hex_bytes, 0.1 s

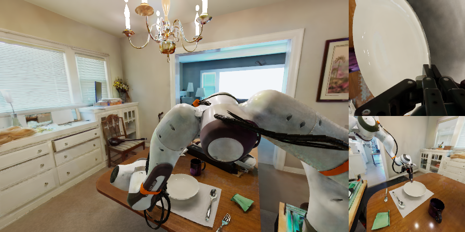R -50 574 660, 57 68 46, -52 74 -43, 4. Camera 627, 0 21 98, 100 1 0

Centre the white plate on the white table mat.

8687EA829800800800FFD
